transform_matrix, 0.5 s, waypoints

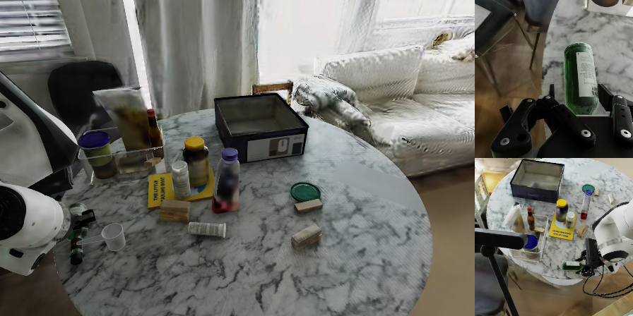R 376 79 35, 36 55 -75, 86 -50 4, 64. Camera 224 -512 566, 67 47 -57, 58 -82 1
matrix: 0.358 0.864 0.355 0.376 0.663 -0.503 0.555 0.079 0.658 0.037 -0.752 0.035; gripper: 0.064

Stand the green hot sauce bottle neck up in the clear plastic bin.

matrix: 0.349 0.861 0.370 0.383 0.668 -0.506 0.546 0.073 0.657 0.056 -0.751 0.027
